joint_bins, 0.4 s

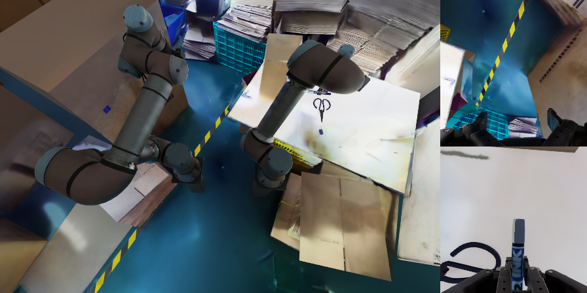R joints 48 -56 91 -125 -90 55, 578 -568 34, -1 0 -100, 99 -11 -1, 18. L joints 71 -125 113 -103 -82 -16, 379 282 416, 46 -1 -89, 0 100 -2, 87. Camera -314 -13 1019, 42 6 -90, 8 -100 -4

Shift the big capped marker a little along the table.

127 129 130 125 129 128 94 128 128 128 128 128 128 254
